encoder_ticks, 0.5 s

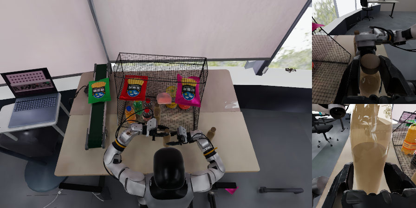R joints -30 -43 17 -9 40 21 67, 253 -19 145, -3 98 -21, 100 2 -6, 43. L joints -56 52 -21 -16 -66 40 -48, 257 -18 244, -2 -98 -18, -100 2 1, 26. Camera -156 47 1129, 55 -1 -83, -4 -100 -1
1704,1556,2240,1947,2508,2287,2812,43,1411,2643,1805,1867,1299,2507,1500,26

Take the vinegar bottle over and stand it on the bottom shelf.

1693,1562,2239,1948,2510,2275,2812,60,1407,2640,1804,1867,1304,2510,1501,0
